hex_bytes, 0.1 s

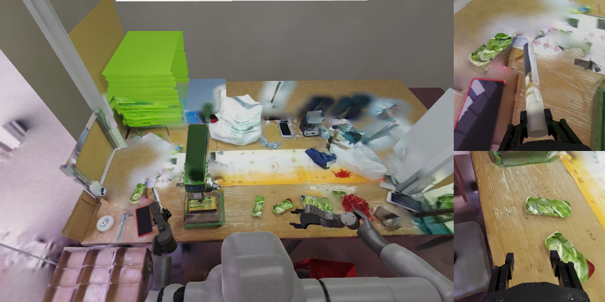R 331 1041 408, -75 59 29, 23 -17 96, 51. L -342 1087 461, -37 52 77, 88 -6 47, 24. Camera 1173, 0 78 62, 100 0 0

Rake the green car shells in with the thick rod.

8008008008008008004907A782E8687A880D85FFFF
